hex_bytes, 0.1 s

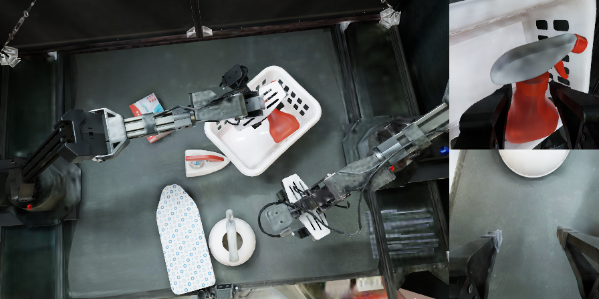R 144 916 54, -33 91 -23, -45 6 89, 63. L 114 912 335, 40 86 31, 74 -50 44, 44. Camera 1018, -1 97 24, 100 1 0

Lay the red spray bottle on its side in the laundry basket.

8008008008008008000008077D683D800800800FFF
